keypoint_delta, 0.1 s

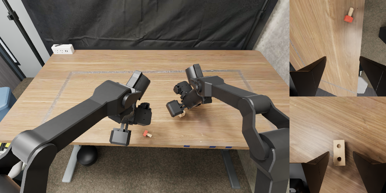R 157 578 456, -20 91 36, 89 2 46, 51. L -84 494 334, -11 92 38, -16 36 -92, 70. Camera 620, -2 74 67, 100 2 0

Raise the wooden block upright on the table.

R498507499503499502494499499 L500500500499501496501498504
